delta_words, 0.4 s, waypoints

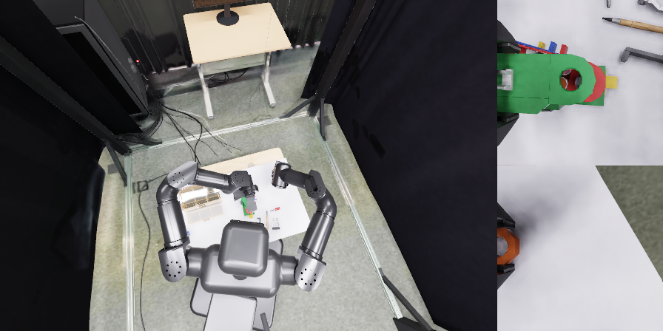R 210 1260 399, 0 100 0, -25 0 -97, 35. L 8 1153 293, 0 100 0, -98 0 -22, 62. Camera 1294, 2 92 38, 100 -2 0

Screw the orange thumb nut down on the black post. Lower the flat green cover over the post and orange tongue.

R right 0 tipaway 0 close 35 L near 4 tipaway 0 close 41
